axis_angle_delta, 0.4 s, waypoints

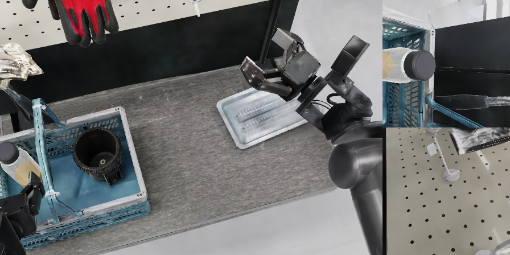R 578 -177 288, 83 55 14, 56 -79 -25, 107. L 472 308 171, 83 4 -56, 5 -100 0, 69. Camera 149 59 921, 42 -12 -90, -27 -96 0

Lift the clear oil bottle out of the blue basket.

left position: 6.1 -0.1 -6.2; rotation: 0.25 -0.16 0.95 1.1; gripper: 6.8
